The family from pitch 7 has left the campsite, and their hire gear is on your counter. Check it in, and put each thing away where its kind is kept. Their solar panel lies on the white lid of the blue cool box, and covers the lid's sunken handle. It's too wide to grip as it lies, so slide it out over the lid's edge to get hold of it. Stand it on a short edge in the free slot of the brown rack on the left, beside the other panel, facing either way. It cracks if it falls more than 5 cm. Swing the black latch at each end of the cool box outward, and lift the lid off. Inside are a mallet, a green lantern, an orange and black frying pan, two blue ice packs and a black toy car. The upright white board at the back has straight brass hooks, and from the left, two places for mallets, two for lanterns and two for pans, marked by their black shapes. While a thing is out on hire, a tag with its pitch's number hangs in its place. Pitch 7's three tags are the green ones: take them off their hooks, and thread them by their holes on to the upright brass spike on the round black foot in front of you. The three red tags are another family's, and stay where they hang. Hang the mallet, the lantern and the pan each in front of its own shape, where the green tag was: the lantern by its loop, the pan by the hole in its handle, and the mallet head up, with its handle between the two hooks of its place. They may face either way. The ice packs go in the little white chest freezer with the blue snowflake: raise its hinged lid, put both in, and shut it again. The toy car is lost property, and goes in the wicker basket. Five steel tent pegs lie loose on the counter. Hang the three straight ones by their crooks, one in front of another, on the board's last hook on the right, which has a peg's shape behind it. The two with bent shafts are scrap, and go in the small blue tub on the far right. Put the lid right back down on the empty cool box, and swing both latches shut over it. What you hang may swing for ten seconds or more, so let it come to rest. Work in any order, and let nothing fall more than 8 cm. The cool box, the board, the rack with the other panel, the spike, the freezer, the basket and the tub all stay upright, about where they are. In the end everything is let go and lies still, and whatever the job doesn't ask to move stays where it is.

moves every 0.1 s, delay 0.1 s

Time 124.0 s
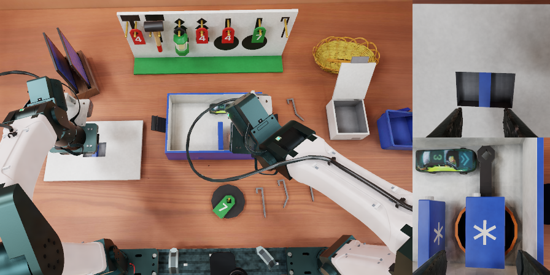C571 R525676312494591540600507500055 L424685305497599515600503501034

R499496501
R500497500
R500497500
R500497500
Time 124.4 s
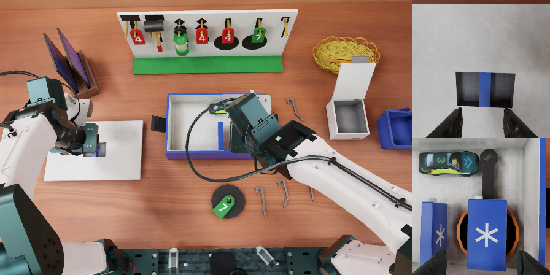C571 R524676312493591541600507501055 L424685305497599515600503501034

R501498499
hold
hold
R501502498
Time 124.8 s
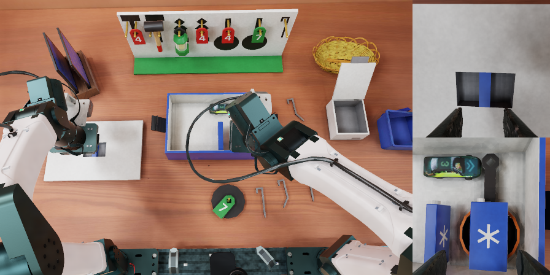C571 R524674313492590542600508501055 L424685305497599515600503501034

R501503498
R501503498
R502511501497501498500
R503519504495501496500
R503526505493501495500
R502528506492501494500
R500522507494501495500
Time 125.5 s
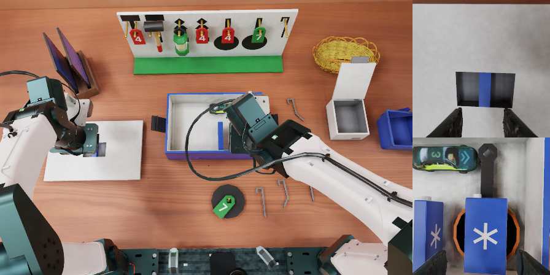C571 R524680312496592538600504501055 L424685305497599515600503501033

R499515509496501497500
R500509509497501498500
R500508509498501498500
R500509508498502498500
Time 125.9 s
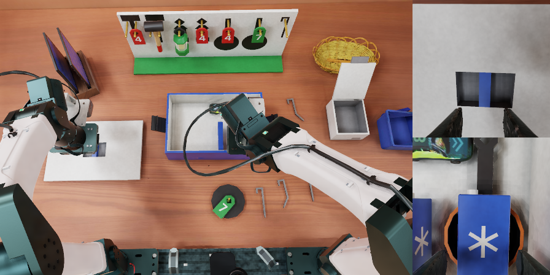C571 R524684312499594534600500501055 L424685305497599515600503501033

R501511507497502498500
R501512507497502498500
R500511508497501498500
R500508508498501499500
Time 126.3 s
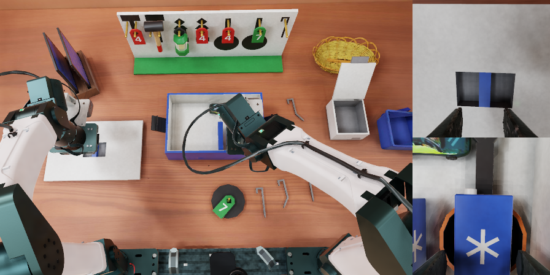C571 R524687312501595532600498501055 L424685305497599515600503501033

R500505508
R500503507
R500503507
R500503507
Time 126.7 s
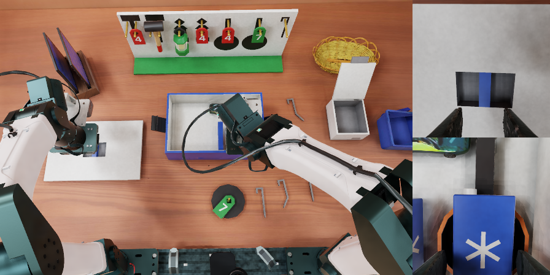C571 R524688313502595531600498501055 L424685305497599515600503501033

R500503506
R500502503
hold
hold
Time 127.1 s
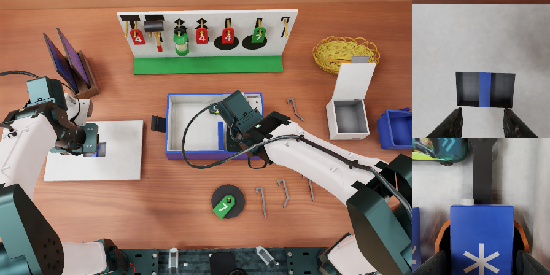C571 R524689314503595531600497500055 L424685305497599515600503501033

hold
R499500500499500500460
R499500500499500500460
R500500499499500500461
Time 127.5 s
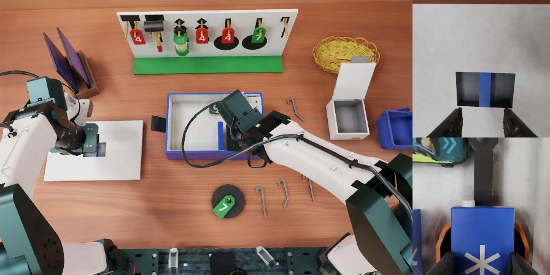C571 R524689315502595531600497500041 L424685305497599515600503501033

R501500498499500500460
R501500498499500500460
hold
hold
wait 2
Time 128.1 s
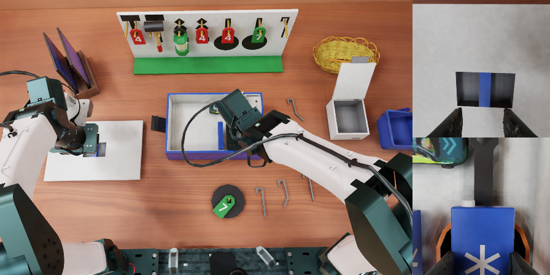C571 R524689315502595531600497500041 L424685305497599515600503501033

R500491499502500502490
R500482499505500504490
R500462498510500508490
R500444498515500511490
R507442498516500511490
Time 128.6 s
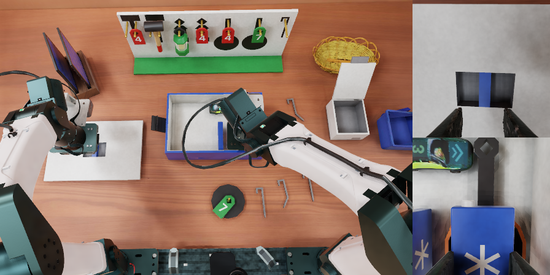C571 R524682315498593536600502500041 L424685305497599515600503501033

R514450498514501509490
R534474500509501503490
R548492502505500498490
R563505504502499494490
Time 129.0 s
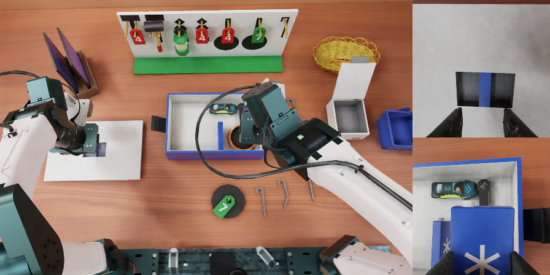C571 R531666316490586549599513498041 L424685305497599515600503501033

R568508506501497492490
R571507508501496491490
R570507508502494491490
R569507508502493491490
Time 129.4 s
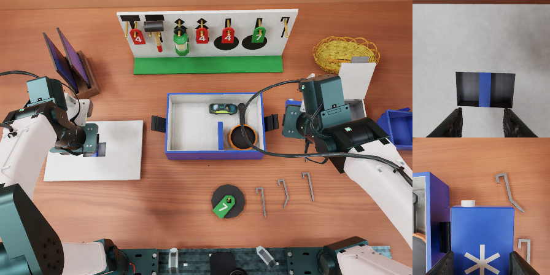C571 R556669321500587549600505492041 L424685305497599515600503501033

R569508507501492491490
R566509508501491491490
R564512509499491491490
R549516509497491493490
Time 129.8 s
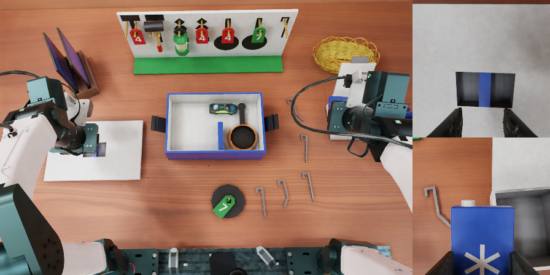C571 R583671324508587549599497490041 L424685305497599515600503501033

R536515512498492495490
R517516512497492498490
R506518509496494501490
R499511507498495501490
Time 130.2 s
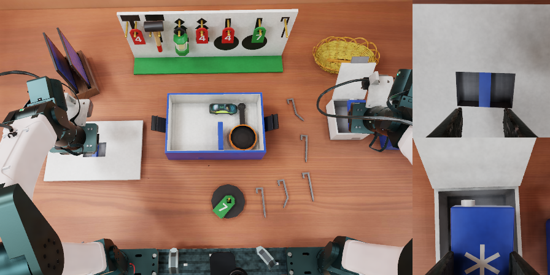C571 R595679325509590543600492495041 L424685305497599515600503501033

R499503506
R499497506
R500497506
R500497506
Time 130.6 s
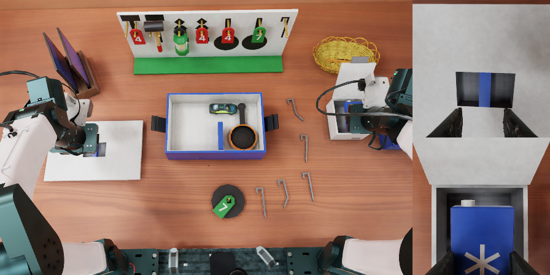C571 R594681325507591540600493498041 L424685305497599515600503501033

R500497506
R500498505
R500499503
hold
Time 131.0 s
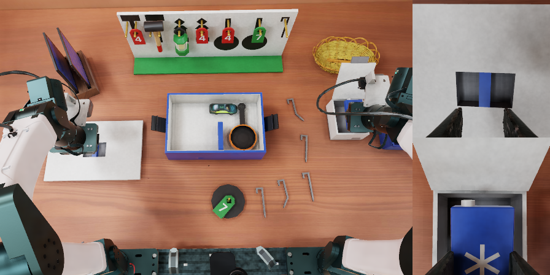C571 R594681327507591542600493499041 L424685305497599515600503501033

hold
hold
R499506501498500501490
R498513501496500501490
R498519500494500502490
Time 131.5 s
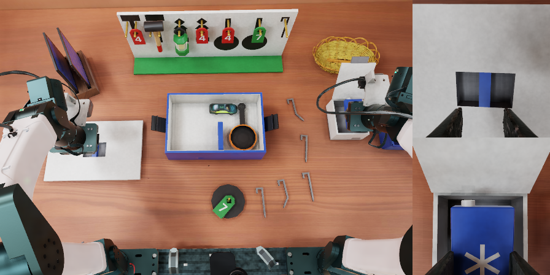C571 R594682327506591541600494499041 L424685305497599515600503501033

R498519500494500502490
R498515500495500501490
R498511500496499501490
R498507500
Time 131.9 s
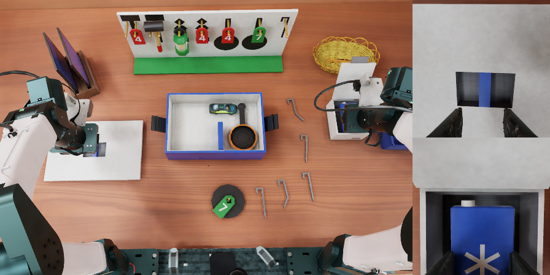C571 R594688327504593535600495500041 L424685305497599515600503501033

R498507500498500501490
R498508499497500501490
R498509499497500501490
R498509499497500501490
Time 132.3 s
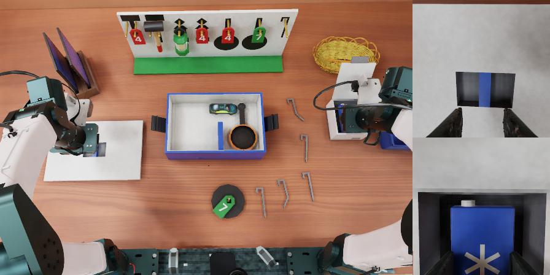C571 R595690327504594533600496500041 L424685305497599515600503501033

R498508499
R498505500
R498502500
R498501500
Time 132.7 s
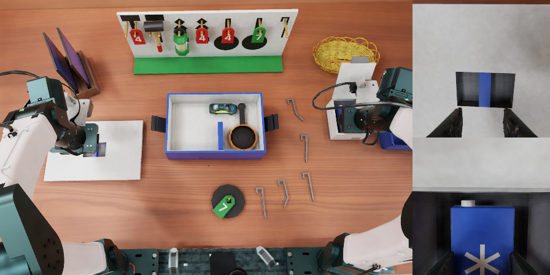C571 R594692327503595531600497500041 L424685305497599515600503501033

R498501500
R498501499
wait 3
R499501499499500500514
R500501499499500500511
R500501499499500500509
hold
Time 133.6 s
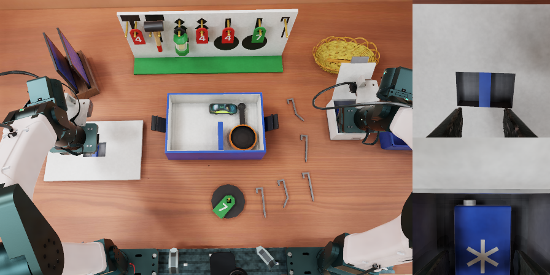C571 R594692328503595531600497500051 L424685305497599515600503501033

hold
hold
hold
hold
hold
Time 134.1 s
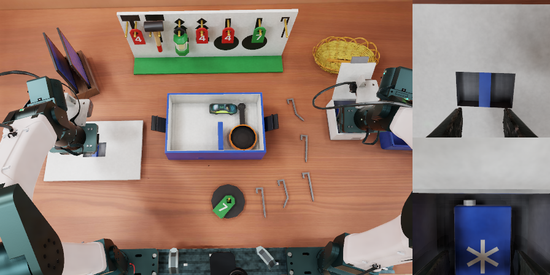C571 R594692328503595531600497500051 L424685305497599515600503501033

hold
R500491499502500499500
R500482499505500498500
R499467499510500497500
R498454498514500495500
R485458493512500497500
R471471489507500499500
R449485484502501503500
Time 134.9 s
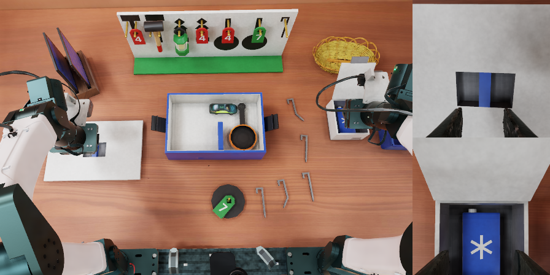C571 R593680328506590543600494500051 L424685305497599515600503501033

R437490481501503504500
R429490479501505505493
R428488479501507506493
R429489479500508507494
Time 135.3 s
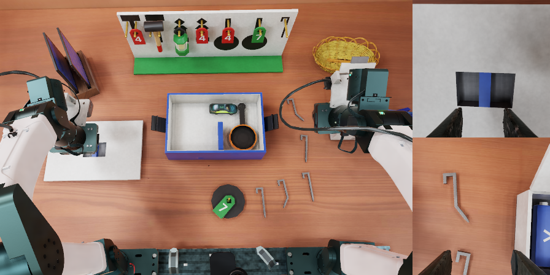C571 R569676324500590543600498506046 L424685305497599515600503501033

R431489479500510507500
R432487481501511507495
R431482485503511507500
R431479490504511507495
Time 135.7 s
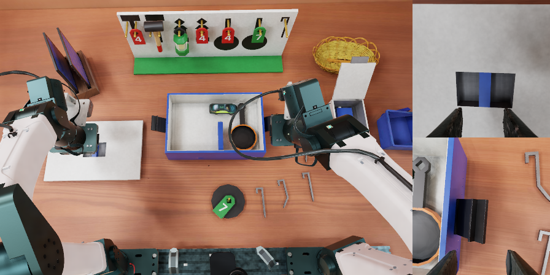C571 R542674315494592540600504506039 L424685305497599515600503501033

R431483490502511507500
R439497493500509504500
R446506497499507501500
R463513500498505498500
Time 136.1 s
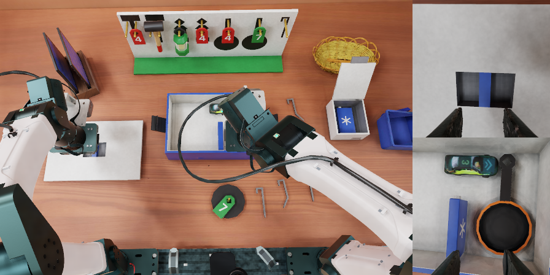C571 R518671311490591539599509504036 L424685305497599515600503501033

R476514502498503497500
R490507503500503498500
R497500503502502498500
R500496502503502499500
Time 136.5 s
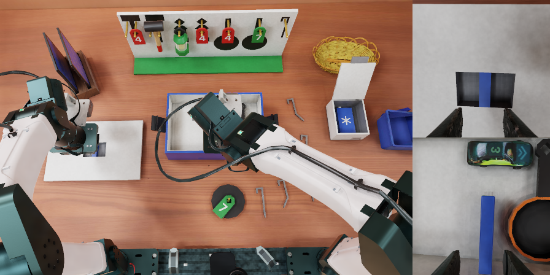C571 R509676311493593536600507503036 L424685305497599515600503501033

R500495502503502499500
R501496501
R500496501
R501497500
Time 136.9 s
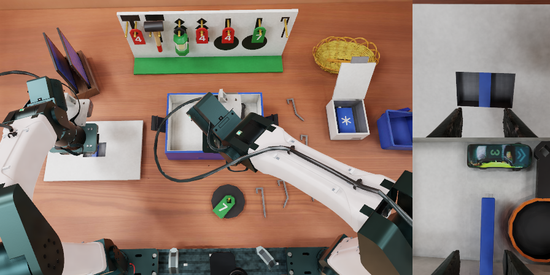C571 R509676311494593537600506502036 L424685305497599515600503501033

R501497501
R501498500
hold
hold
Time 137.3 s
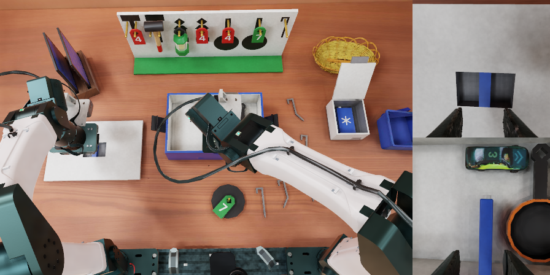C571 R509676312495592538600505501036 L424685305497599515600503501033

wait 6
R501505502498500499500
R502512505497501498500
R501518506496501497500
R502523506495501496500
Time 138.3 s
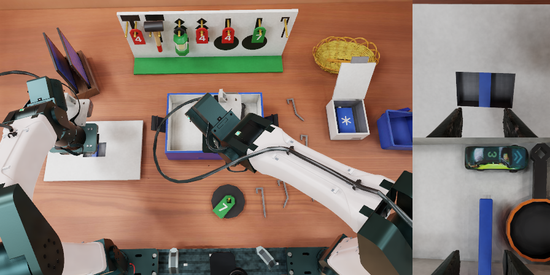C571 R509676312496593537600505501036 L424685305497599515600503501033

R502524505495501496500
R502520505496501497500
R501514506497501498500
R501513506497501498500
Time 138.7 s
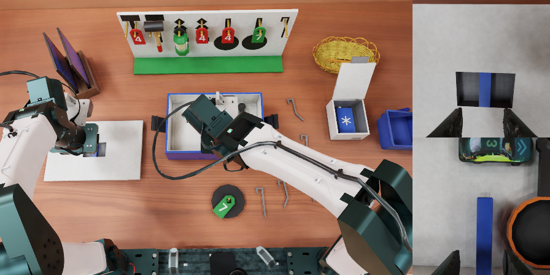C571 R509681312499594534600501501036 L424685305497599515600503501033

R502514506497501498500
R503517504497501498500
R504518503496501497500
R503516504497501497500
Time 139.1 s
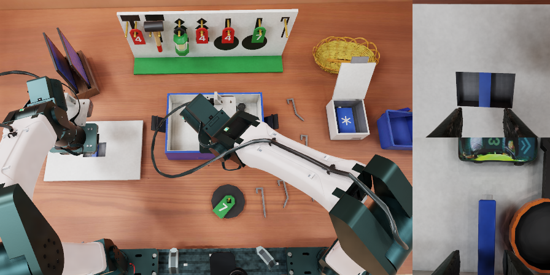C571 R509683312500594533600499501036 L424685305497599515600503501033

R503513504497501498500
R503510504
R503508504
R503509504
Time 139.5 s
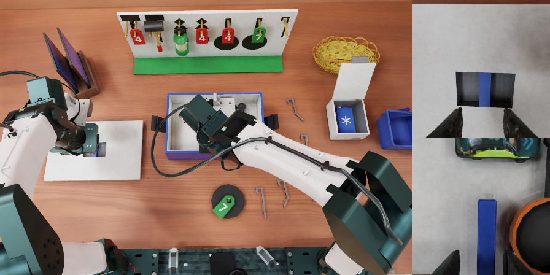C571 R509685312502595532600498501036 L424685305497599515600503501033

R503509504
R503507503
R501504502
R499501501
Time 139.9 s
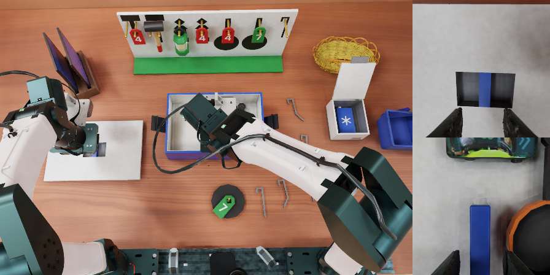C571 R510687313503595531600497499036 L424685305497599515600503501033

hold
hold
hold
hold
R499500500500499500465
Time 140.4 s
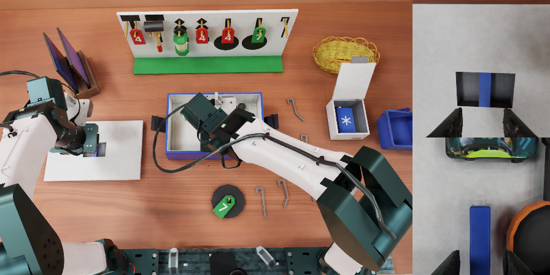C571 R510687313503595530600497499036 L424685305497599515600503501033

R499500500500499500465
R499500500500500500489
R500500500500500500489
R500500500500500500489
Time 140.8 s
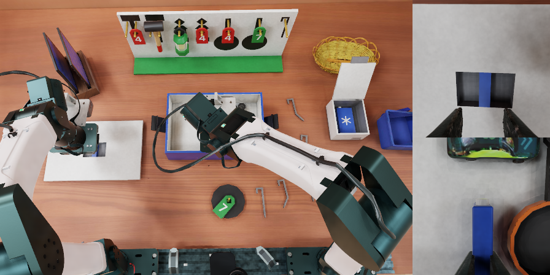C571 R509687313503595530600497500012 L424685305497599515600503501033

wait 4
R500492500502500502490
R500484500504500504490
R501466499508500508490
R502448498511500511490
R504434498514500513490
R506433497514500513490
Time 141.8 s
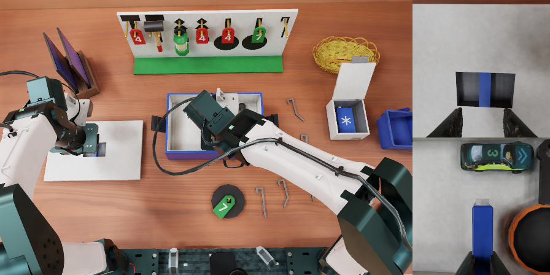C571 R509677314495593537600505500012 L424685305497599515600503501033

R520451497511501506490
R532469497507502499490
R551490500503503489490
R564500502502503482490
